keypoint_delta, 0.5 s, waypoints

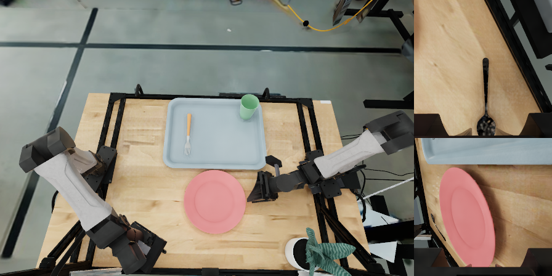R 193 862 144, -75 66 -1, 66 75 2, 33. L -218 844 18, 23 97 -10, -48 2 -88, 32. Camera 927, 2 90 43, 100 -2 0

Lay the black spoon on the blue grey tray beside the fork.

R489516505500499503492493500 L512546492501499495500501496
